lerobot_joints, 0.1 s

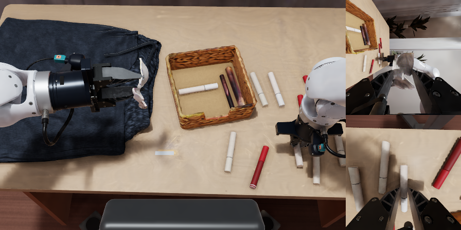R joints 22 -57 -76 -92 -26 -27 14, 382 -285 21, 0 2 -100, 2 100 2, 14. L joints -7 -26 41 -98 -145 39 -42, 390 74 270, 13 -99 -9, 1 -9 100, 38. Camera 8 3 851, 48 1 -88, 0 -100 -1
{"right_j1.pos": 21.9, "right_j2.pos": -57.1, "right_j3.pos": -76.2, "right_j4.pos": -92.2, "right_j5.pos": -25.6, "right_j6.pos": -27.4, "right_j7.pos": 13.7, "right_grip.pos": 17, "left_j1.pos": -7.2, "left_j2.pos": -25.7, "left_j3.pos": 40.7, "left_j4.pos": -98.0, "left_j5.pos": -145.1, "left_j6.pos": 38.6, "left_j7.pos": -41.6, "left_grip.pos": 47}

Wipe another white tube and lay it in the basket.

{"right_j1.pos": 28.0, "right_j2.pos": -53.6, "right_j3.pos": -76.9, "right_j4.pos": -93.6, "right_j5.pos": -22.0, "right_j6.pos": -32.3, "right_j7.pos": 12.6, "right_grip.pos": 0, "left_j1.pos": -7.2, "left_j2.pos": -25.7, "left_j3.pos": 40.7, "left_j4.pos": -98.0, "left_j5.pos": -145.1, "left_j6.pos": 38.6, "left_j7.pos": -41.6, "left_grip.pos": 0}
